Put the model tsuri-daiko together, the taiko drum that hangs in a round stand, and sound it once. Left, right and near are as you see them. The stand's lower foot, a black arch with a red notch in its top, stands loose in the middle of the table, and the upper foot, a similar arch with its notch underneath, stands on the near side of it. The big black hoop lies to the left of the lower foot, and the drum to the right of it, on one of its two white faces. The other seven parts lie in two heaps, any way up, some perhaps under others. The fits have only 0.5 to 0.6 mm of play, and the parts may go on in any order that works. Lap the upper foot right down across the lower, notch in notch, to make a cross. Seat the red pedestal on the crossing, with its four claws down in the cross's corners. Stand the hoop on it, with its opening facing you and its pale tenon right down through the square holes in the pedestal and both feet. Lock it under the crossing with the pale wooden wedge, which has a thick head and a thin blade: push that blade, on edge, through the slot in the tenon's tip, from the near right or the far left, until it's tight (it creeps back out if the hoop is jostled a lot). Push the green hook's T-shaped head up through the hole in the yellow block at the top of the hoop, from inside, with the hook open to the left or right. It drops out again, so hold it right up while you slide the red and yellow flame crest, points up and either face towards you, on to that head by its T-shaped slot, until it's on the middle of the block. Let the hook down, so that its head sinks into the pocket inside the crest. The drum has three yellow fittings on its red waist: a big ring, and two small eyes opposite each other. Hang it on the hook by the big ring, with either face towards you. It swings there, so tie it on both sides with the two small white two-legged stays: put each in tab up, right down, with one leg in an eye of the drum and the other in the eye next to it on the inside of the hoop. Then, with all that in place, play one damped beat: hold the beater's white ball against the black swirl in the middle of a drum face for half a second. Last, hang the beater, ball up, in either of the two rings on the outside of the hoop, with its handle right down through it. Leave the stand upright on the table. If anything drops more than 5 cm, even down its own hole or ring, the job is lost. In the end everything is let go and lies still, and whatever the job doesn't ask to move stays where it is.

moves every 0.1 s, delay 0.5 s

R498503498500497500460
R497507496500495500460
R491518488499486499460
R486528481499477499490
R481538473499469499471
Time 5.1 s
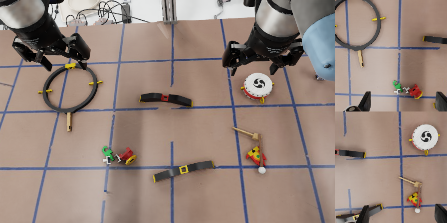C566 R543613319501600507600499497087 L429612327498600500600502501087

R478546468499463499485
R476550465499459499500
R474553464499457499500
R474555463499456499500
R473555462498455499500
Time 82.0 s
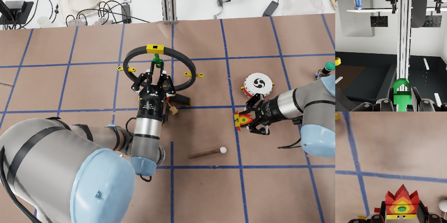C566 R552679317457589511510517402044 L484635347515481597401500515028

R456425511530463473490
R455426511531463473490
R454427511531464473490
R453427511532465473490
R453429511532467474490
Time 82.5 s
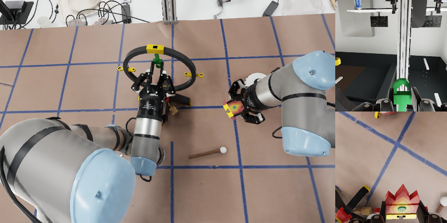C566 R541660319475594522550532419044 L484635347515481597401500515028

R453430511533469475490
R453432511533471476490
R453434510533472477490
R453437510532475478490
R454441509531477479490
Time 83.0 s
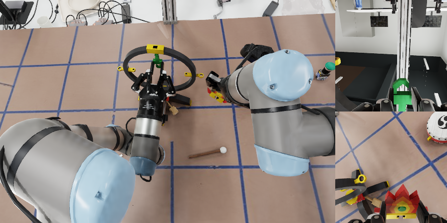C566 R528639323489589544584532457044 L484635347515481597401500515028

R461451508526482483490
R469460506522486487490
R479473504515491491490
R487483502509494495490
R493491501505497497490
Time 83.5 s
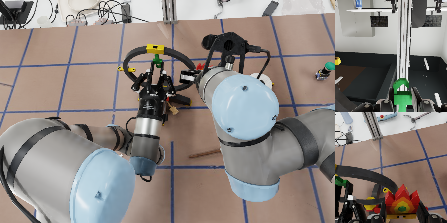C566 R514620327493572569599516494044 L484635347515481597401500515028

R496495501
R498497501
R499498501
hold
hold
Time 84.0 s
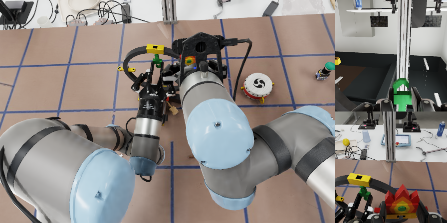C566 R505609328491558581600502509044 L484635347515481597401500515028

hold
hold
hold
L500499500
L500498499
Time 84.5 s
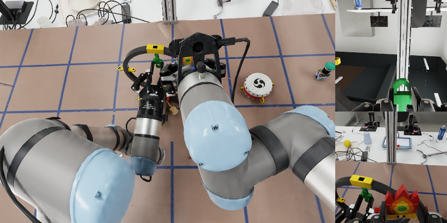C566 R505608329491557582599501510044 L484635347515481597401500515028

L500496499
L500494499499500501490
L500493499
L500492499
L500492499
L500492499
L500494499
L500495499
L500497499
hold
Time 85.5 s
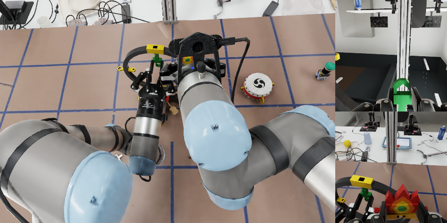C566 R505608329491557582599501510044 L484633347515481597401500515028

hold
hold
hold
L500498500
L501497500
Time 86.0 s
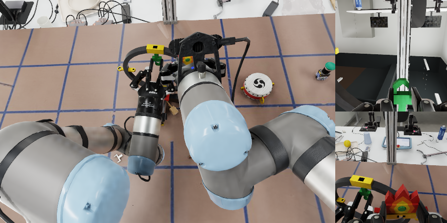C566 R505608329491557582599501510044 L484631347515482597401499515028

L501492500
L501488500
L500485500
L500484500
L500486500
L500488500
L500491500
L500494500
L500496500
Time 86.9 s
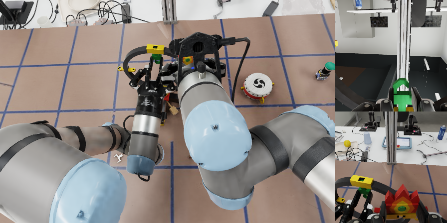C566 R505608329491557582599501510044 L484629347515482597401499515028

hold
hold
hold
hold
hold
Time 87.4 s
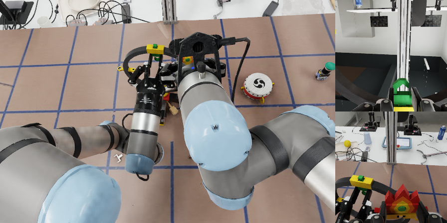C566 R505608329491557582599501510044 L484625347515482597401499515028

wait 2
R497497501500501500490
R493495503499502500490
R481489509499506501490
R469485514498510501490
R457488520499514501490
R447492524500516501490
R445503527501517500490
R446513529502516500490
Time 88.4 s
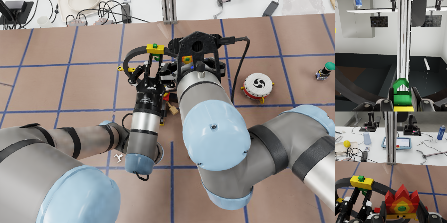C566 R504607329492557582600501510044 L484625347515482597401499515028

R458517528502512500490
R469518525501509500490
R481515519501506500490
R489511514500503500490
R494507509
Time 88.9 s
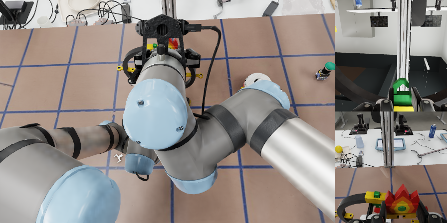C566 R492605335502557582600502496044 L484625347515482597401499515028

R497505506
R498503505
R499502504
R500501505
R500501505
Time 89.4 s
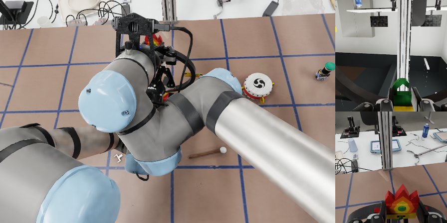C566 R484609342510556582599502487044 L484625347515482597401499515028

R500501505
R500501505
R500501504
R500500503
hold
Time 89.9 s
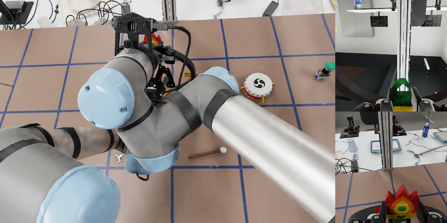C566 R483610344510557582599502486044 L484625347515482597401499515028

hold
hold
hold
hold
hold
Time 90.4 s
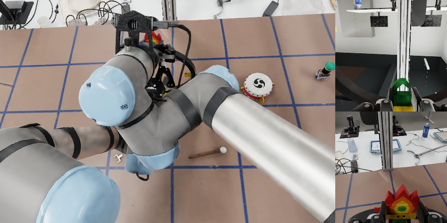C566 R483610345510557582599502486044 L484625347515482597401499515028

hold
hold
R500500501
R500500503
R500500505
R501500505
R501500505
R500500504
R500500503
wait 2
R500500500500500500514
R500500500500500500510
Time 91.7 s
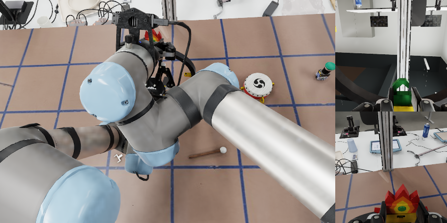C566 R483610346510557582599502486044 L484625347515482597401499515028

R500500500500500500510 L500501500
R500500500500500500510
R500500500500500500509 L500502500
L500504500
L500504500
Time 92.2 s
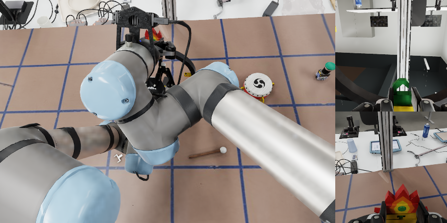C566 R483610347510557582599502486044 L484625347515482597401499515028

L500505500
L500504500
L500504501
L500504501
L500504501
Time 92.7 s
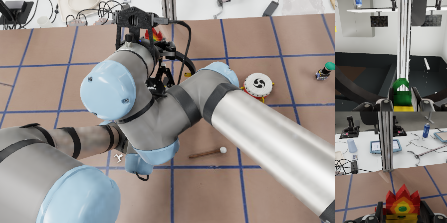C566 R483610347510557582599502486054 L484625347515482597401499515028

L500503501
L500503501
L500502501
hold
hold
hold
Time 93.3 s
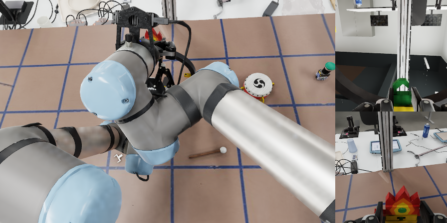C566 R483610347510557582599502486054 L484625347515481597401499515028

R500498496 L500501500500500500514
R499495493 L500501500500500500512
R498489484 L500501500500500500512
R497483475 L500501500500500500512
R502482470500503502500 L500500499500500500507
R507483468499505505500 L499499498
R520491470496512511469 L499500492500505500500
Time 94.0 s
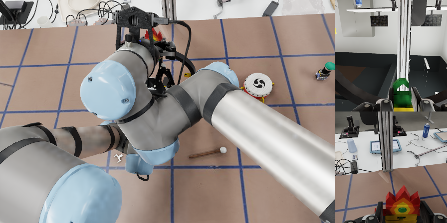C566 R483610347510557582599502486054 L484626347515481597401499515028

R532499472494517516469 L498501486500509500500
R542508476493523521469 L497503478500513501500
R550515479492527524490 L496504472499516501500
R554521484491531526480 L491512471494514508480
R556525487491533526494 L487519471489510514480
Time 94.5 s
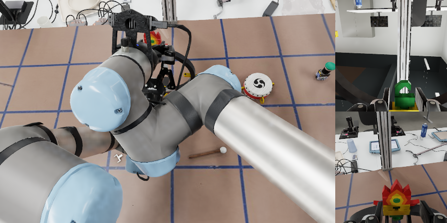C566 R484606340511557581599503484054 L484626347515482597401499515040

R557530491491535527500 L481528473483505522480
R558533493491536526500 L476534475479501528490
R558537497492537526500 L473538476476500532495
R558539499492538526500 L472540477474500534500
R557542502493539525500 L471541478474501534500
